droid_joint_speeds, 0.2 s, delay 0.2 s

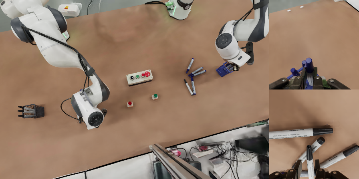R joints 28 60 -16 -61 -2 92 -32, 625 -385 44, -35 -39 -85, 76 -65 -1, 29. L joints -34 22 34 -121 53 139 -112, 612 650 150, 21 68 -71, 93 -35 -6, 15. Camera 827 -93 951, -26 7 -96, 24 97 0

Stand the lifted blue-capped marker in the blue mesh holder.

[0.00, -0.02, 0.00, -0.09, 0.00, 0.07, 0.00, 0.66, 0.01, 0.07, 0.00, 0.01, 0.01, 0.05, -0.05, 1.00]
